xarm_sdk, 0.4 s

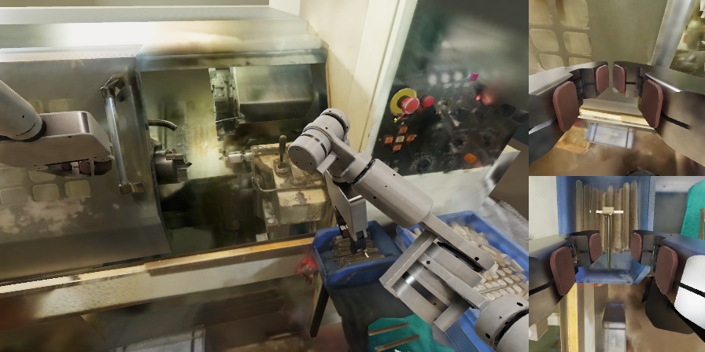R 569 -278 158, 7 -31 -95, -98 -18 -1, 50. L 565 426 440, 63 31 -72, 36 -93 -8, 20. Base. Camera 58 1 806, 80 0 -60, 0 -100 0
right.set_servo_cartesian([569.1, -278.4, 157.7, -179.3, -18.3, -79.9])
right.set_gripper_position(422)
left.set_servo_cartesian([564.6, 425.5, 440.4, -173.5, -43.8, 16.7])
left.set_gripper_position(165)
base.move(0.0, 0.0, 0.0)

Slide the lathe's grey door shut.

right.set_servo_cartesian([547.7, -277.4, 169.0, -179.3, -18.3, -79.9])
right.set_gripper_position(423)
left.set_servo_cartesian([566.4, 419.4, 441.2, -173.6, -43.8, 16.4])
left.set_gripper_position(163)
